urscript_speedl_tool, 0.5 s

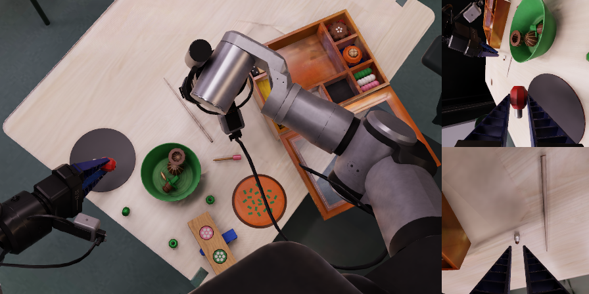R -34 1061 426, -12 97 23, -91 -1 -41, 19. L -223 1024 245, 67 46 59, -19 87 -46, 26. Camera 1105, 0 96 27, 100 0 0

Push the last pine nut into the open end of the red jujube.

speedl(in_tool([-0.001, -0.003, 0.023, 0.00, -0.01, -0.05]), a=5) # right
rq_move(211) # right
speedl(in_tool([0.000, 0.001, -0.001, 0.00, 0.00, 0.00]), a=5) # left
rq_move(255) # left
